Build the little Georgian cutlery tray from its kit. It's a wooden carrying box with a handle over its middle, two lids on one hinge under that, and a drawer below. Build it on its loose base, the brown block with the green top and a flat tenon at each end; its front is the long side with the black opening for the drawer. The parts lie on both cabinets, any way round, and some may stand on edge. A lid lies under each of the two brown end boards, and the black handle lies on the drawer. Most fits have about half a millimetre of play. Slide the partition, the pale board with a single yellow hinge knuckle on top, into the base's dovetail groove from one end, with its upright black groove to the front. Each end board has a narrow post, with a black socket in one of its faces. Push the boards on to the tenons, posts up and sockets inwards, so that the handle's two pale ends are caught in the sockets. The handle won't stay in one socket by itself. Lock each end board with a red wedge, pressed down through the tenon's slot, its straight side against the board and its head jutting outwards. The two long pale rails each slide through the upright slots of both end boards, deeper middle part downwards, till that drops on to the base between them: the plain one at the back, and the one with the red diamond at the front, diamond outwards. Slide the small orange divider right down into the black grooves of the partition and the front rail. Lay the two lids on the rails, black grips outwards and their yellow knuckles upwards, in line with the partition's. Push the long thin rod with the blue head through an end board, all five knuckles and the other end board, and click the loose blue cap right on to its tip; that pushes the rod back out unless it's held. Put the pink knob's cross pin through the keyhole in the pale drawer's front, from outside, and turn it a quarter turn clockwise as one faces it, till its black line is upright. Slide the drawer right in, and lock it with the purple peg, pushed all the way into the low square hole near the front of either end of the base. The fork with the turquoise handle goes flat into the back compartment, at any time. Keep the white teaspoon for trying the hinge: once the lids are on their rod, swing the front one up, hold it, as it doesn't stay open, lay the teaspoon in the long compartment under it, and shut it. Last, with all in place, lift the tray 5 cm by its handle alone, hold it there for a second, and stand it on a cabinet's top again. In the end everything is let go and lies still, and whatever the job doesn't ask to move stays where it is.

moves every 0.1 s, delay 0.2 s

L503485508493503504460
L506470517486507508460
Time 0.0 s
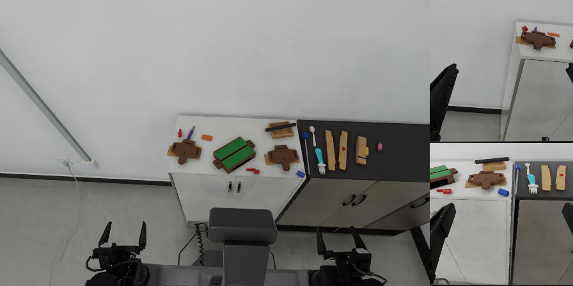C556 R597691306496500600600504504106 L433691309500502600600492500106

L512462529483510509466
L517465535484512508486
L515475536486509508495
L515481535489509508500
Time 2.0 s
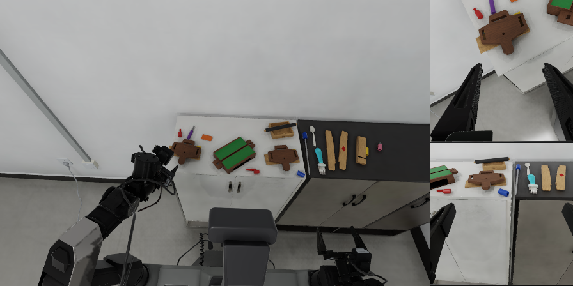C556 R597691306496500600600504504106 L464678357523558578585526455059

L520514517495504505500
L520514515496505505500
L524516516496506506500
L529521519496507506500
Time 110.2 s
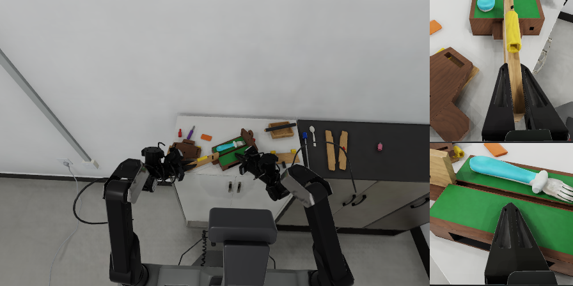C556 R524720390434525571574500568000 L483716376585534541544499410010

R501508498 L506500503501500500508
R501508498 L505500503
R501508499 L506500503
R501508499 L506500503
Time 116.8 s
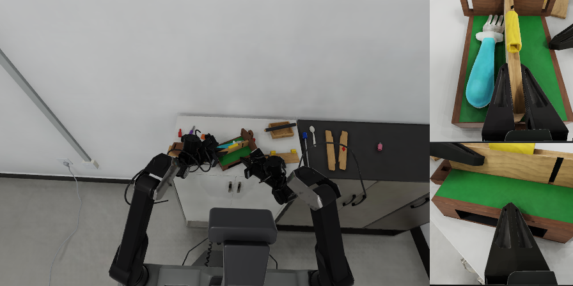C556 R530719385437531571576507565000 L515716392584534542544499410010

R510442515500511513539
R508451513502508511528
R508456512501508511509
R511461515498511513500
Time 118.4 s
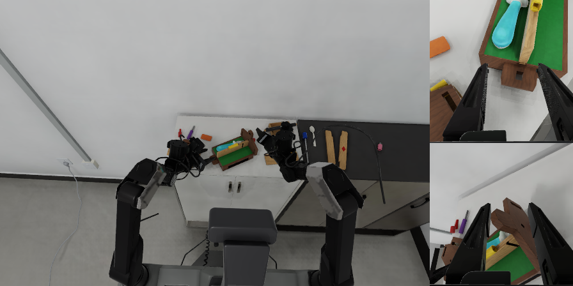C556 R549695404471532590573569499038 L497714387568544558566497425048

R514488517496513513500 L467504494494483505500
R513491517496513514500 L467504494495483505500
R513494518497512514500 L467503494495483505500
R513500518496512513500 L467504493495483505500
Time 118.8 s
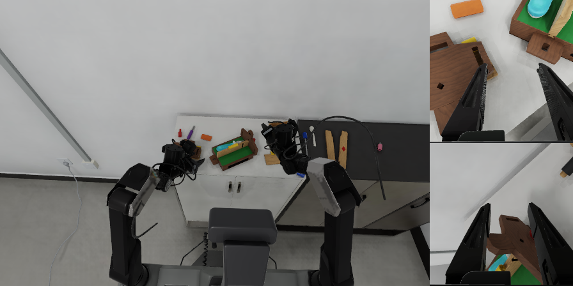C556 R554696409481539590557579478038 L485715385549554568582497443049

R513504517495513513500 L467503493495482505500
R512512517496512512500 L468503494495483505500
R510515516497510511500 L472502495496486504500
R509514513498508508500 L478501497497489503500
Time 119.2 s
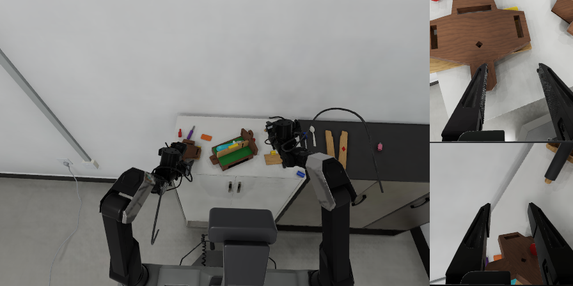C556 R560701414490546588536584461038 L472717382528562574594500465049

R506509511499506506500 L488501498498494502500
R504504509501505506500 L495500500
R503501508502504505500 L498498502
R503499508502503504500 L498498502
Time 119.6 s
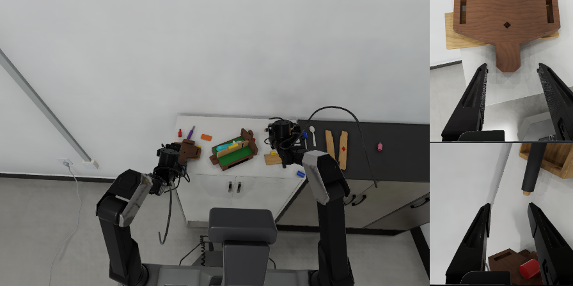C556 R563710417494551586524584452038 L466718381517566573597503475049

R502496508503503503500 L498498502
R501492507503502503500 L498498501
R500492506503502503500 L498499501
R500491507503502504500
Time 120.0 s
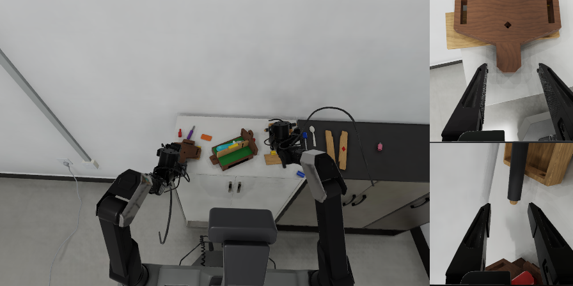C556 R565716419496554584518583447038 L466718381517566573597503476049

R500492507503502504500
R501491507504501503500
R500488506504501502500
R498485505504500501500
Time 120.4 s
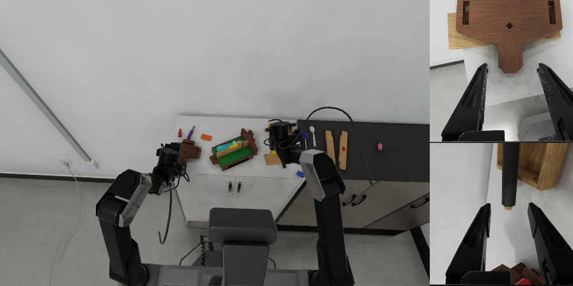C556 R565719420497555583514583446038 L466718381516566574597503476049

R497484505505500501500
R497483505505500502500
R497484504505500501500
R497487503503499501500
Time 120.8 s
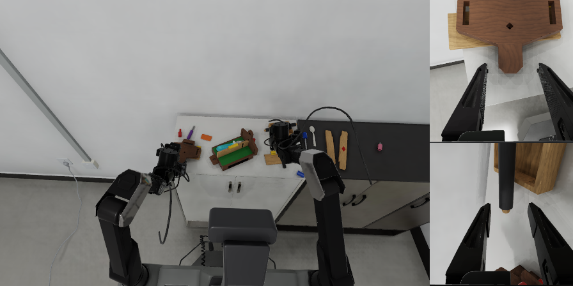C556 R566719420497555583513583445038 L466718381516566574597503476049

R498491502
R499494501
R499498500
hold
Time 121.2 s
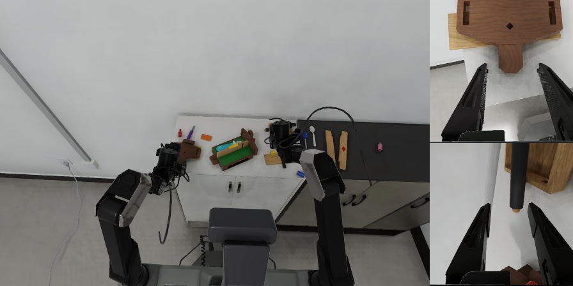C556 R566716421497553585512584448038 L466718381516566574597503476049

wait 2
L501506505
L502512509501501499500
L503515509
L502515506
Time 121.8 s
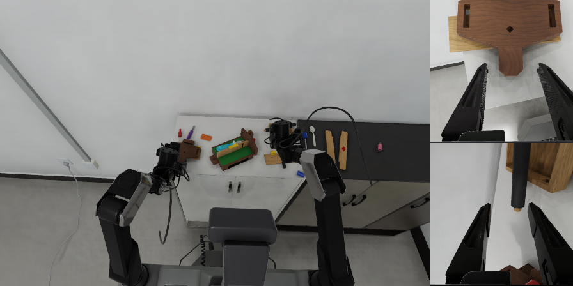C556 R566716421496553585512585448038 L466718383517564575597502476049

L502511503
L502508503
L502507503
L502507504
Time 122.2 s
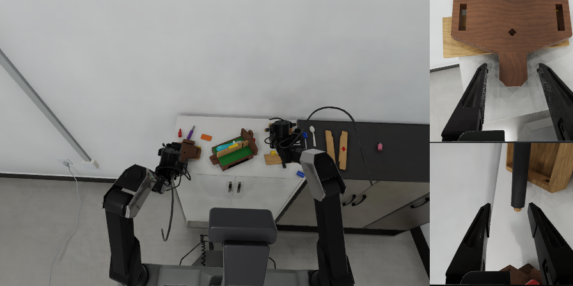C556 R565716421496553585512585448038 L466723385517564575597502477049

L501508504
L501508504
L502506502
L502503501500501500460
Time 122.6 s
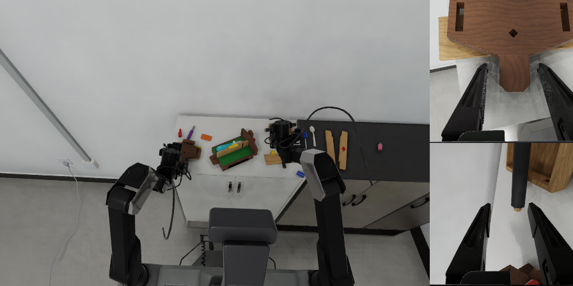C556 R565716421496553585512585448038 L467725387517564575597502477049

L502501500500501500460
L502501500500501500464
L501501499500501501473
L501501499500501501473
